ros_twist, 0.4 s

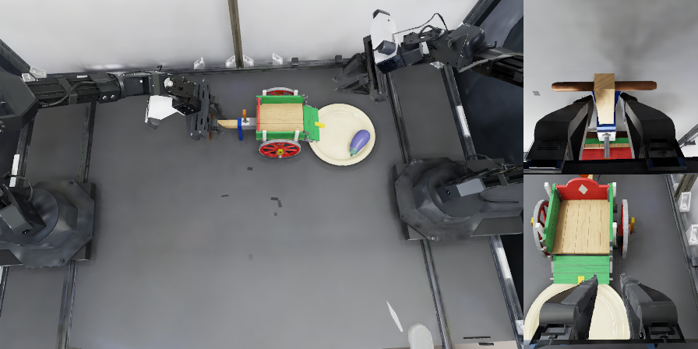R 255 -229 161, 5 79 -61, 100 -5 1, 22. L 225 52 53, -3 -47 -88, 100 -6 -1, 27. Camera -162 -30 810, 31 -1 -95, -6 -100 -1

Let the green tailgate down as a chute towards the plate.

right_twist: {linear: {x: 0.000, y: 0.000, z: 0.000}, angular: {x: 0.00, y: 0.00, z: 0.00}}
right_gripper: {position: 0.024}
left_twist: {linear: {x: -0.002, y: 0.068, z: 0.108}, angular: {x: 0.00, y: 0.00, z: -0.01}}
left_gripper: {position: 0.028}
